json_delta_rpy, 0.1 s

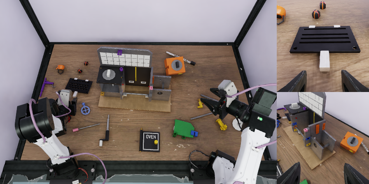R 224 -247 283, 68 64 -35, 71 -70 10, 52. L 345 359 34, 89 -16 -43, -17 -98 0, 43. Camera -178 25 979, 51 -1 -86, 0 -100 1

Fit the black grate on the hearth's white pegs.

{"right": {"rotation": {"roll": -0.3, "pitch": 0.0, "yaw": 0.0}}, "left": {"position": {"x": 5.4, "y": -0.9, "z": -2.0}, "rotation": {"roll": -0.1, "pitch": -0.1, "yaw": -0.1}, "grip": 0.44}}
